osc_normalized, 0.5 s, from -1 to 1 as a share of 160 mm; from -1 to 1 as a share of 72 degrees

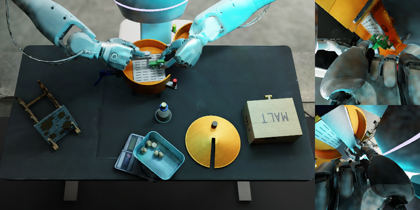R 289 -51 210, -51 50 -70, -74 -67 6, 13, tips -43 -86 196, -41 -106 196, -24 -78 97, -3 -79 92, 16 -86 82. L 287 34 126, 2 -82 -57, 100 3 -2, 11, tips -41 87 191, -41 107 191, -24 80 99, -4 81 93, 15 86 83. Camera 988 7 1223, -43 1 -91, 2 100 0

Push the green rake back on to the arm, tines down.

[0.000, -0.002, -0.002, 0.000, 0.000, 0.000, 0.86, 0.000, 0.000, 0.000, 0.000, 0.000, 0.000, 0.000, 0.000, 0.000, 0.000, 0.000, 0.000, 0.000, 0.000, 0.000, -0.003, 0.003, -0.004, -0.005, -0.006, 0.000, 0.41, -0.021, -0.039, 0.018, -0.014, 0.042, 0.017, 0.000, 0.000, 0.000, 0.000, 0.000, 0.000, 0.000, 0.000, 0.000]
